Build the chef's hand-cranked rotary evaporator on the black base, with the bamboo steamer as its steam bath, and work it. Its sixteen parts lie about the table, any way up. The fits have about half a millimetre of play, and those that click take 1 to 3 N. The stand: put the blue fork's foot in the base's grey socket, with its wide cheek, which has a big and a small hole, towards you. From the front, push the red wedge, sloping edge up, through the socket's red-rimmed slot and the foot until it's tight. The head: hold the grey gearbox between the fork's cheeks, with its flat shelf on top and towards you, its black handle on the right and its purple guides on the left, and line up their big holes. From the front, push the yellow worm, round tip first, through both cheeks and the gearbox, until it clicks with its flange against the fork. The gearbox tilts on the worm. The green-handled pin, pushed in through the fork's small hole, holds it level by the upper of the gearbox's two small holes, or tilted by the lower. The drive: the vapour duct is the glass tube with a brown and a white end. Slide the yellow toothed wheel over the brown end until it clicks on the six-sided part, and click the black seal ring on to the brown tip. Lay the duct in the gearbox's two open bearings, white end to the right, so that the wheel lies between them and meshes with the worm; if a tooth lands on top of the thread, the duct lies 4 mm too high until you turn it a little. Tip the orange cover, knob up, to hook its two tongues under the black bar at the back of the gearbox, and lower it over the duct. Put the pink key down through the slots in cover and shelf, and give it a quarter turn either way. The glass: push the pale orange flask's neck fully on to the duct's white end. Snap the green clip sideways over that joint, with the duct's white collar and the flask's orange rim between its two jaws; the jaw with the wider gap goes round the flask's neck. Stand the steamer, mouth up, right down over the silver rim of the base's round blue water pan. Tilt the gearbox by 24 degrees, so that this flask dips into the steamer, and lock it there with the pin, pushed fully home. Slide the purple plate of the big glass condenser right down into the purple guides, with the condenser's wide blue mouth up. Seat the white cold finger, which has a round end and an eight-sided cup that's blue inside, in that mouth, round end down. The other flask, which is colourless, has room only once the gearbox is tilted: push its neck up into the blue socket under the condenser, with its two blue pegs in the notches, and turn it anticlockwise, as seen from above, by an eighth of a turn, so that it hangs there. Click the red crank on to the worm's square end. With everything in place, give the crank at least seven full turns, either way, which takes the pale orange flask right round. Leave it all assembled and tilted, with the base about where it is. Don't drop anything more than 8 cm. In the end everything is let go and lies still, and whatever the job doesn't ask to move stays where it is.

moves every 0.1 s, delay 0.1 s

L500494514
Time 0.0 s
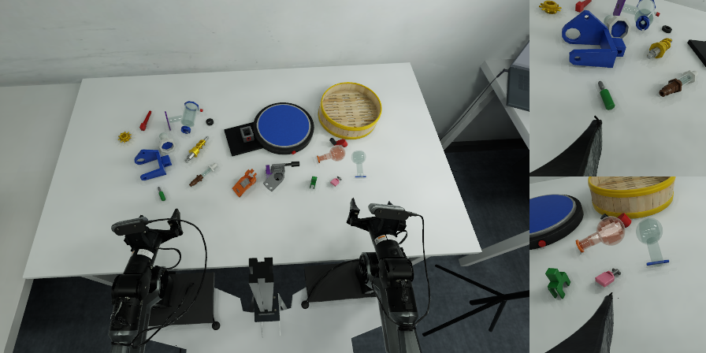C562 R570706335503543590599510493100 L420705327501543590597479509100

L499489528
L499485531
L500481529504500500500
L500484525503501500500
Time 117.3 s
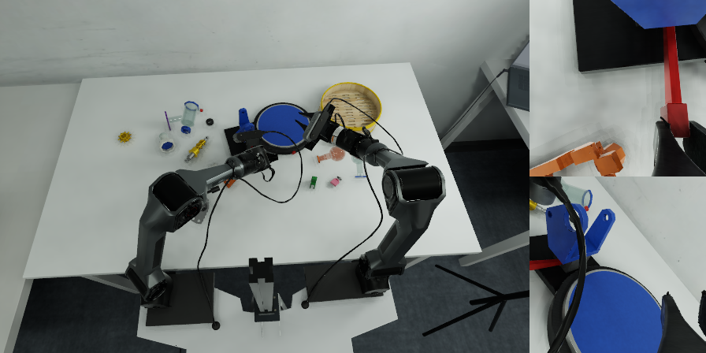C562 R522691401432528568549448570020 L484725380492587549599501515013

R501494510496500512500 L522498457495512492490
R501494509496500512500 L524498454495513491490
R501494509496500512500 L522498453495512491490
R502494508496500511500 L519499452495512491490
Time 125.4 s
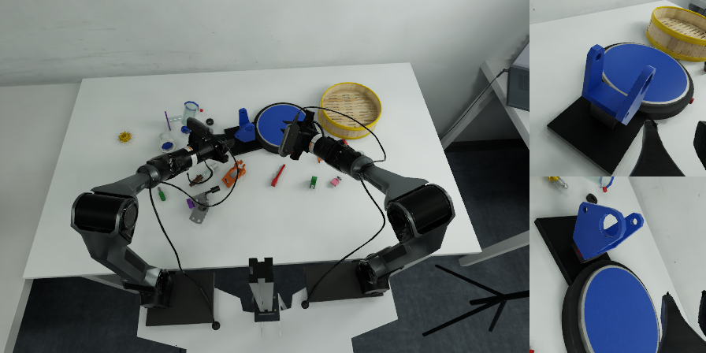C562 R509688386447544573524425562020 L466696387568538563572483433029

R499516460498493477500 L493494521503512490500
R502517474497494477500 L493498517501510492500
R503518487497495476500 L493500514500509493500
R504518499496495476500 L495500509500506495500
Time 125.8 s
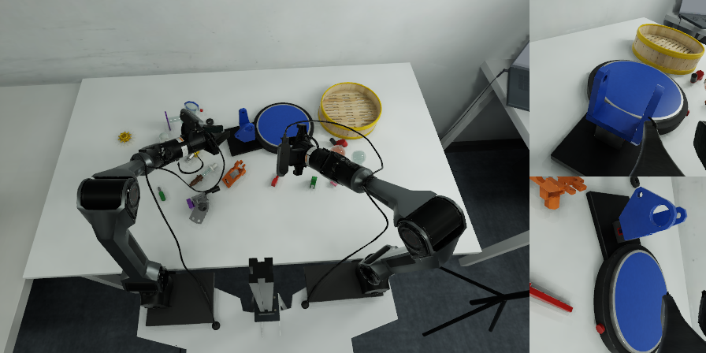C562 R509693377455557568500424564020 L464695392578530556562480424029

R503518506496494476500 L497500505500504497500
R502521506493493476500 L498499502
R501522504492493477500 L499499501
R500522502491492478500
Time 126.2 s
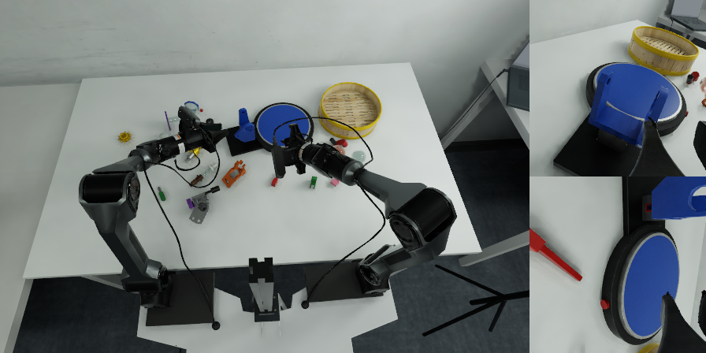C562 R510698380465568564479428566020 L463695393579528554560479423029

R500522500491492479500
R499521497490491480500
R499520495489490480500
R498519493488489481500
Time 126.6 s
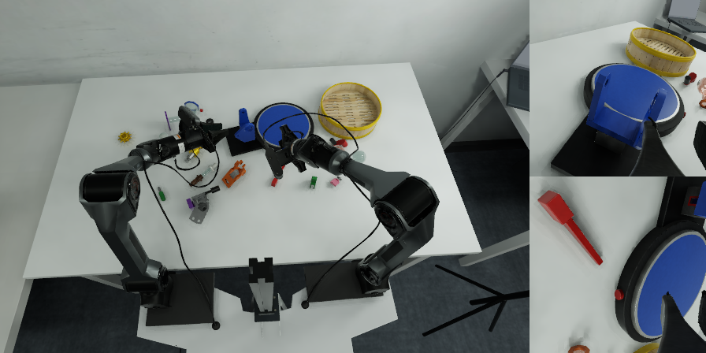C562 R510705381478582554455443569020 L463695393580527553559478422029

R498518491488488482500
R498518489488487484500
R497517488488487485500
R497516487487487486500
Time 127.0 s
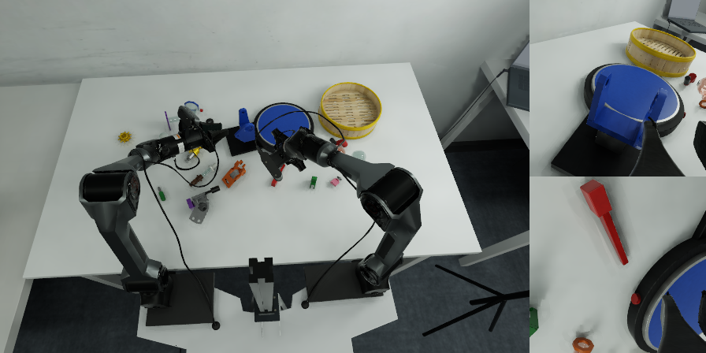C562 R509710379487590541437461567020 L463695394580527553559478422029

R497514486487487486500
R497513485487487487500
R497512484487487488500
R497511484488487490500
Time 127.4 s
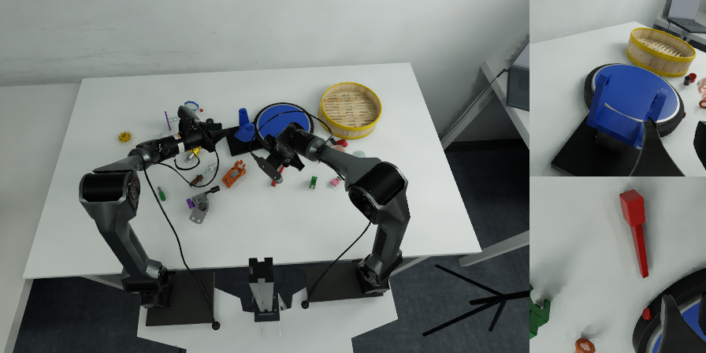C562 R508714376494595530425476562020 L463695394580527553559478422029

R497509484489488491500
R499507487492492494500
R499505488492493494500
R499505489492493495500
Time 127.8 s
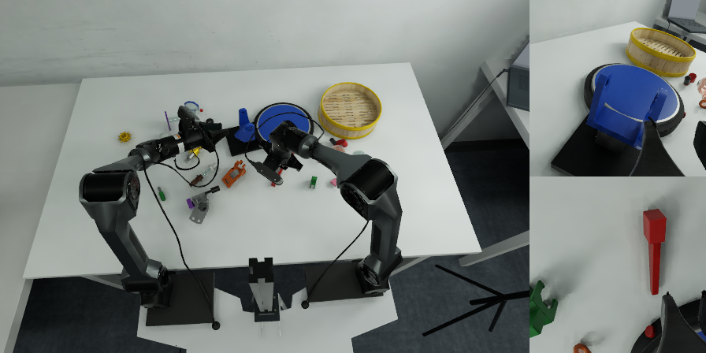C562 R506717373499598520417488554020 L463695394580527553559478422029

R499504489493493495500
R499505488493493495500
R499505488492492495500
R499504489493493495500
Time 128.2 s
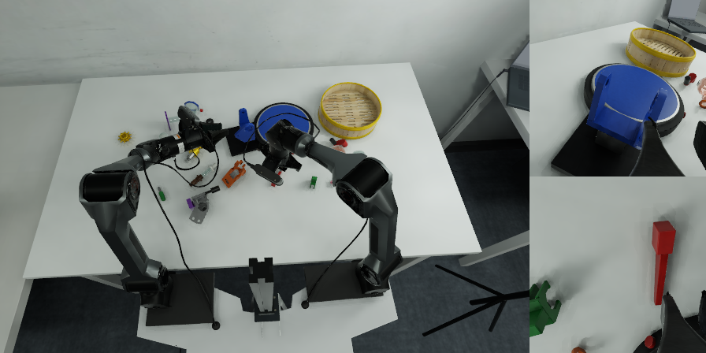C562 R505718371501599513413495548020 L463695394580527553559478422029

R500502491495496496500
R501501493497498497500
R502501494498499498500
R502501495
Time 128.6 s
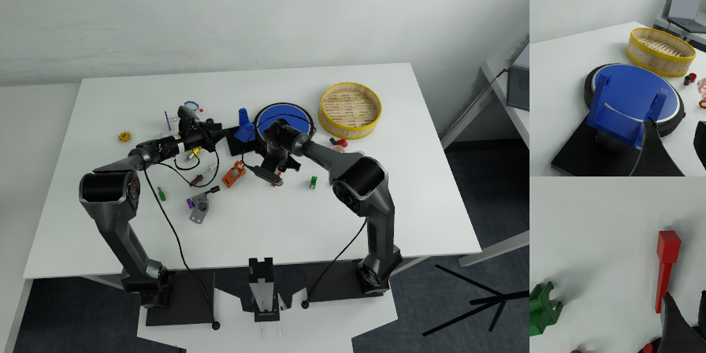C562 R505718370503599511411498546020 L463695394580527553559478422029

R502501495
R502501496
R501501497
R501500498
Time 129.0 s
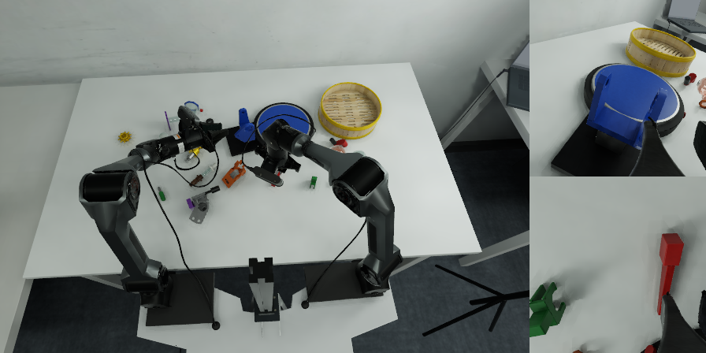C562 R505719369504599510411499545020 L463695394580527553559478422029

hold
hold
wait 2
R501510503
R502518505
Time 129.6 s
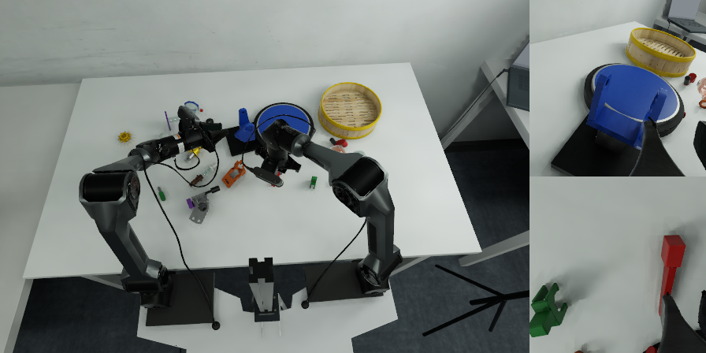C562 R506719368504599509411500545020 L463695394580527553559478422029

R502523506499500500500
R501516505
R501513506
R501512505
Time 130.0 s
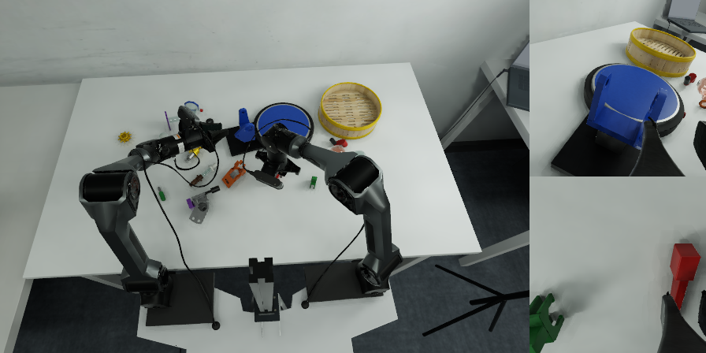C562 R506724368506600507410502544020 L463695394580527553559478422029

R501513505
R501512504
R501511504
R500508504
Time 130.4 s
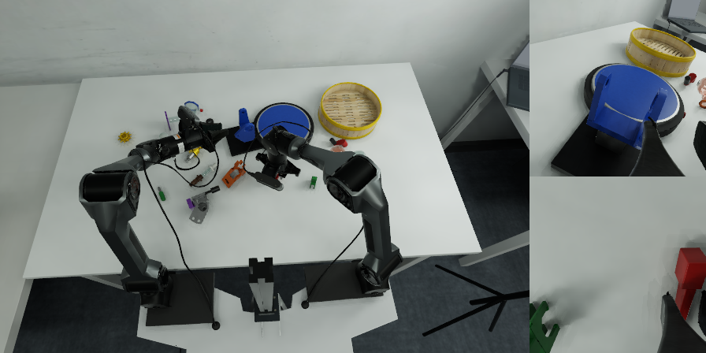C562 R506728369505600507410502544020 L463695394580527553559478422029

R501508504
R501508504
R501508504
R501505504
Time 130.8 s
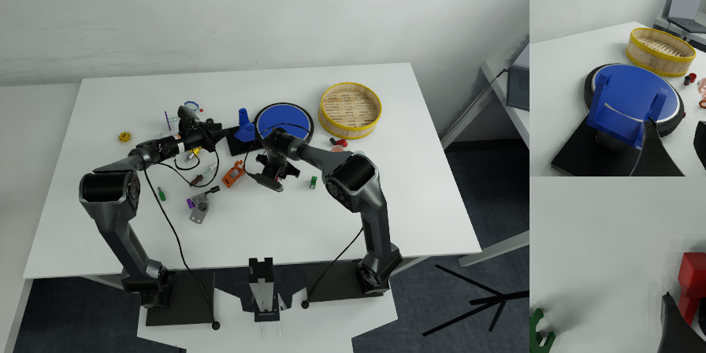C562 R506730369505600507410502544020 L463695394580527553559478422029

R501503504
R501502504
R501502504
R501501504
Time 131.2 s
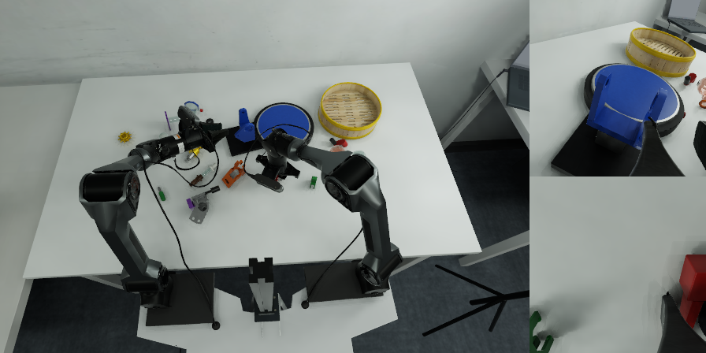C562 R506731369505600507410501544020 L463695394580527553559478422029

R501501503
hold
hold
hold
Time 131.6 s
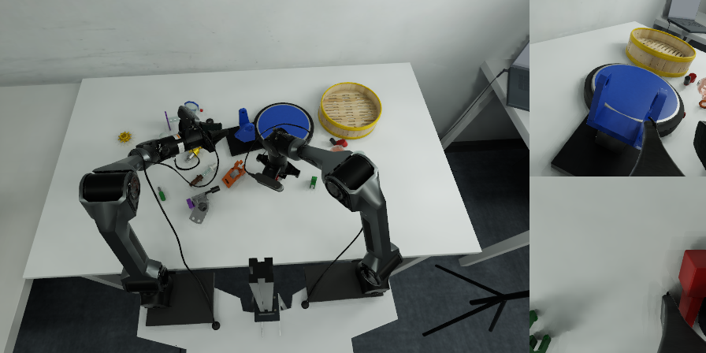C562 R506731370505600508411501545020 L463695394580527553559478422029

hold
R500500500500500500480
R500500500500500500480
R500500500500500500493
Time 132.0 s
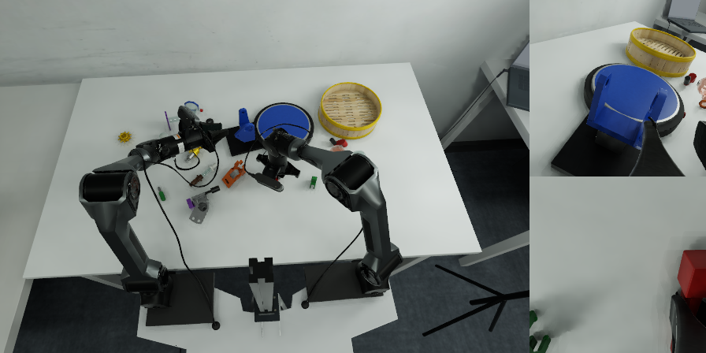C562 R506731370505600508411501545007 L463695394580527553559478422029

R500500500500500500494
R500500500500500500494
R501500500500500500494
R501496499
R501492499
R501482499
R500472500
R500474500
R499481501
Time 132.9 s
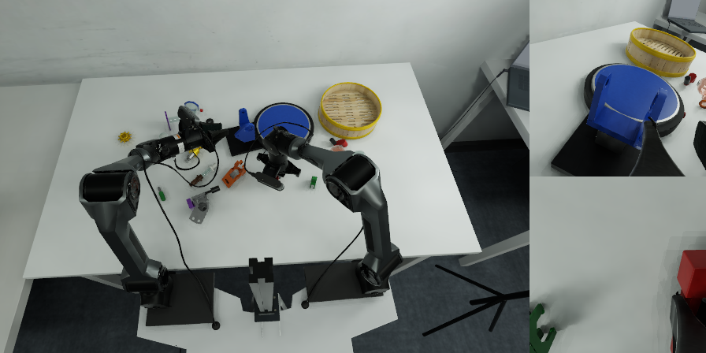C562 R507727370505600508411501545007 L463695394580527553559478422029

R499488500
R499491500
R499491500
R498491501
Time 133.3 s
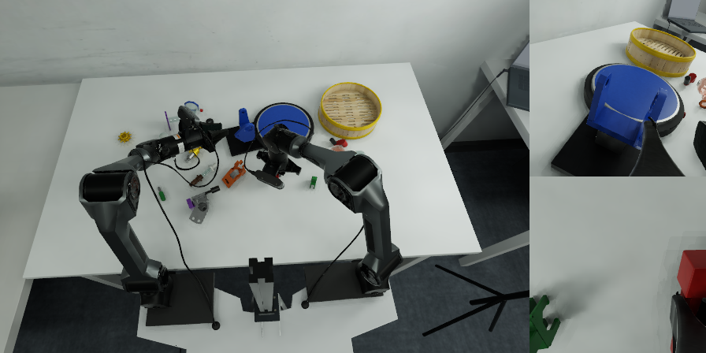C562 R507726370505600507411501545007 L463695394580527553559478422029

R498493501
R499495501
R499498500
hold
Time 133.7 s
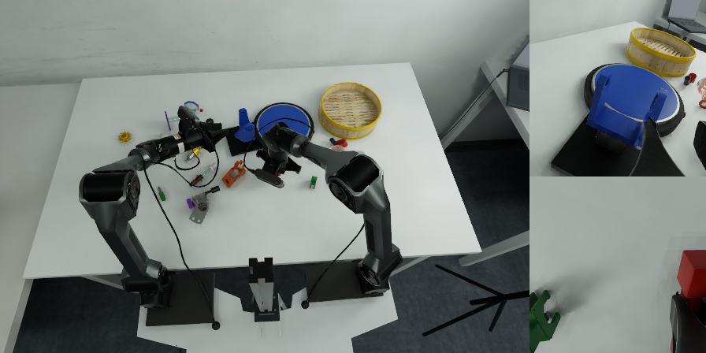C562 R506724370504600508411500545007 L463695394580527553559478422029

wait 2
R500498506503502501494 L497496506501496500500
R500496512507504503494 L494492512502492500500
R500492521513508507494 L486485522503484500500
R500490528518510509494 L478478529504478499500
R501488531520511510494 L473475530504475499500
